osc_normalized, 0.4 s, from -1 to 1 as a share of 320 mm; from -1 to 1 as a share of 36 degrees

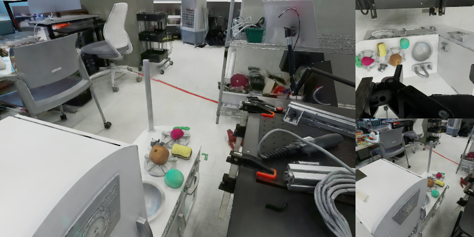R 410 -36 623, 2 27 -96, -1 96 27, 89. Camera 331 515 620, 32 -77 -55, -92 -39 0

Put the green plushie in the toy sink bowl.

[0.175, -0.008, -0.176, -0.133, 0.032, -0.044, -1.00]
